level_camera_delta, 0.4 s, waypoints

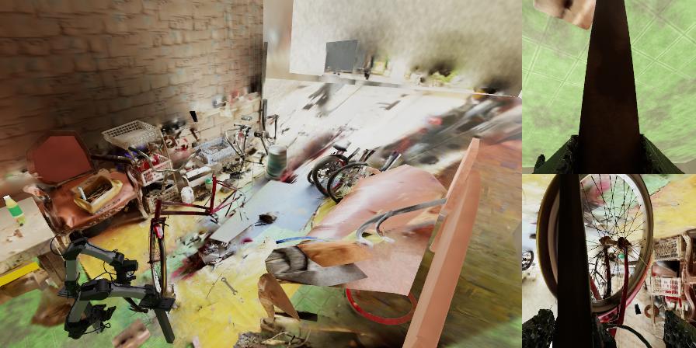R -950 1547 895, 18 53 83, -98 1 21, 69. L -898 1525 977, 2 90 -45, 97 -13 -21, 36. Camera 2013, 0 53 85, 100 0 0

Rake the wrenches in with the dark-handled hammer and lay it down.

R500500500500500500499 L460478478486500519464
